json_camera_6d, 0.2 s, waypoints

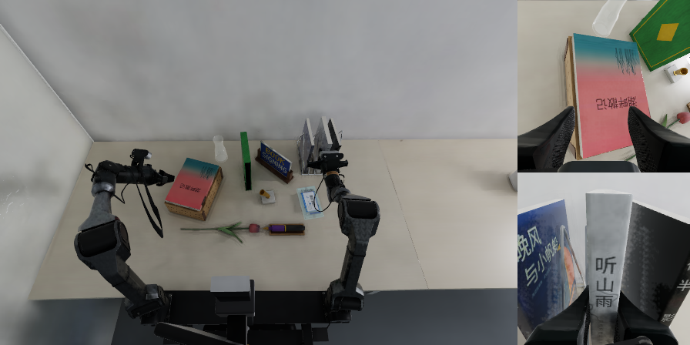R 272 -88 1128, -5 -73 68, 100 -2 5, 18. L -346 17 992, 50 6 86, 85 14 -50, 55. Camera 1043, 1 -53 -85
{"right": {"position": [0.272, -0.088, 1.128], "rotation": [0.025, -0.682, -0.731, 0.998, -0.019, 0.053], "gripper": 0.018}, "left": {"position": [-0.346, 0.017, 0.992], "rotation": [0.148, -0.989, -0.018, 0.853, 0.137, -0.504], "gripper": 0.055}}

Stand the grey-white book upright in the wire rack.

{"right": {"position": [0.271, -0.093, 1.132], "rotation": [0.015, -0.673, -0.740, 0.999, -0.028, 0.046], "gripper": 0.000}, "left": {"position": [-0.346, 0.017, 0.992], "rotation": [0.148, -0.989, -0.018, 0.852, 0.136, -0.505], "gripper": 0.056}}
